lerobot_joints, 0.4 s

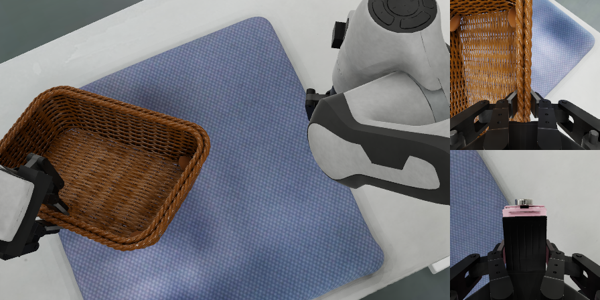R joints 5 -13 -9 -160 -2 147 -14, 377 -266 114, 0 1 -100, -54 -84 -1, 47. L joints -35 -16 31 -146 -16 126 98, 402 154 195, -11 -36 -93, -68 71 -19, 12. Camera 112 51 1054, 31 -14 -94, -42 -91 0
{"right_j1.pos": 5.3, "right_j2.pos": -13.1, "right_j3.pos": -8.7, "right_j4.pos": -159.8, "right_j5.pos": -2.1, "right_j6.pos": 146.9, "right_j7.pos": -13.8, "right_grip.pos": 55, "left_j1.pos": -35.3, "left_j2.pos": -16.0, "left_j3.pos": 31.3, "left_j4.pos": -146.3, "left_j5.pos": -16.4, "left_j6.pos": 126.4, "left_j7.pos": 98.0, "left_grip.pos": 15}

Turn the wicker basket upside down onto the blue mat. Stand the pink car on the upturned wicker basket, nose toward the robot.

{"right_j1.pos": 4.0, "right_j2.pos": -14.3, "right_j3.pos": -9.8, "right_j4.pos": -159.7, "right_j5.pos": -4.6, "right_j6.pos": 145.6, "right_j7.pos": -17.2, "right_grip.pos": 8, "left_j1.pos": -35.3, "left_j2.pos": -15.7, "left_j3.pos": 31.3, "left_j4.pos": -146.1, "left_j5.pos": -17.1, "left_j6.pos": 126.3, "left_j7.pos": 98.3, "left_grip.pos": 0}
